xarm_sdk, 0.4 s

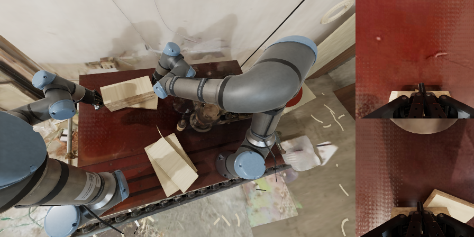R 561 -23 35, -6 36 -93, -99 -17 0, 0. L 510 278 29, 6 -36 -93, 99 17 0, 0. Camera 97 5 776, 30 -18 -94, -22 -97 11
right.set_servo_cartesian([560.5, -22.8, 34.5, 180.0, 21.4, -80.2])
right.set_gripper_position(4)
left.set_servo_cartesian([509.9, 278.0, 28.5, -180.0, 21.5, 99.9])
left.set_gripper_position(0)

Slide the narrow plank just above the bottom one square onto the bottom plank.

right.set_servo_cartesian([542.7, -26.4, 36.0, 180.1, 21.7, -85.1])
right.set_gripper_position(0)
left.set_servo_cartesian([518.4, 271.7, 31.5, -179.9, 22.0, 94.7])
